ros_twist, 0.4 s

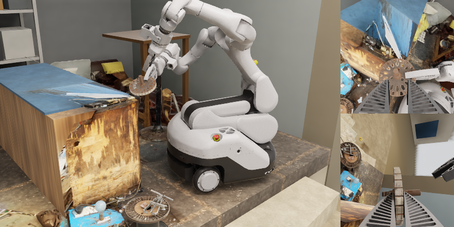R 504 128 678, 60 72 -35, 22 27 94, 18. L 520 219 773, 20 -59 -78, -65 -68 35, 40. Base. Camera 895 1835 1133, -27 -90 -34, -96 29 0

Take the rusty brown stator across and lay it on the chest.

right_twist: {linear: {x: 0.000, y: 0.000, z: 0.000}, angular: {x: 0.00, y: 0.00, z: 0.00}}
right_gripper: {position: 0.000}
left_twist: {linear: {x: 0.000, y: 0.000, z: 0.000}, angular: {x: 0.00, y: 0.00, z: 0.00}}
left_gripper: {position: 0.042}
cmd_vel: {linear: {x: 0.049, y: 0.002}, angular: {z: -0.040}}
